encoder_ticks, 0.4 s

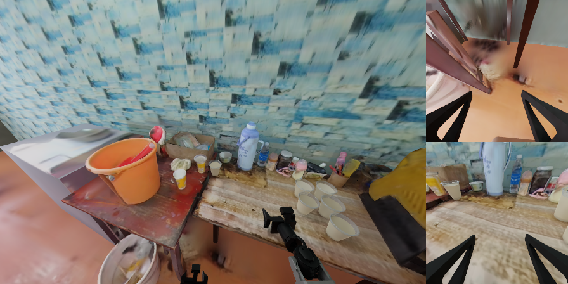R joints 23 -6 -2 123 -6 -23 0, 507 -242 65, 97 3 -22, 3 -100 -1, 88. L joints -26 5 -14 -85 2 8 -18, 376 162 -301, 79 10 -61, 2 -99 -14, 90. Torso joints -391. Base. Camera 148 60 657, 88 0 -48, 0 -100 0
2307,1985,2027,3443,1979,1789,2050,88,1754,2100,1894,1076,2067,2138,1842,90,-391,0,0,2048

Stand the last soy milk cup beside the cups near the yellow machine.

2247,1993,2070,3403,1997,1772,2042,90,1754,2100,1894,1076,2067,2138,1842,90,-391,0,0,2048
